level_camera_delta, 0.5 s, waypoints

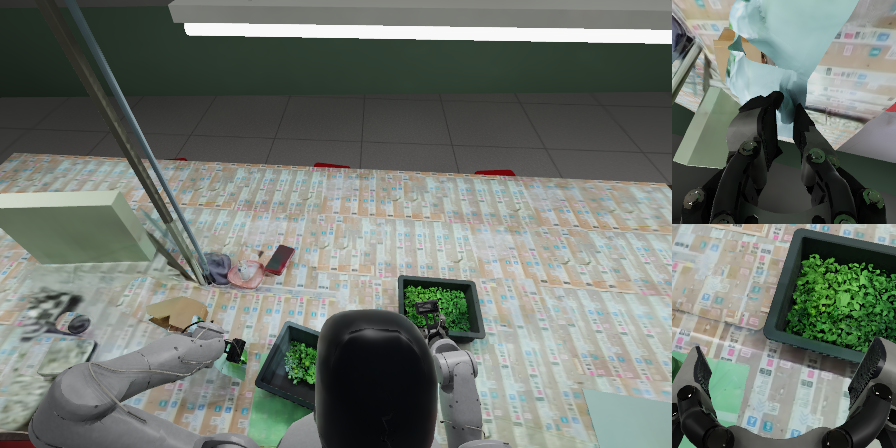R 272 1064 519, -13 56 82, 99 0 16, 121. L -445 1056 427, -39 86 32, -21 25 -94, 8. Camera 1298, -1 74 67, 100 1 0

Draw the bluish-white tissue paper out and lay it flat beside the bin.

L453539454491497484492
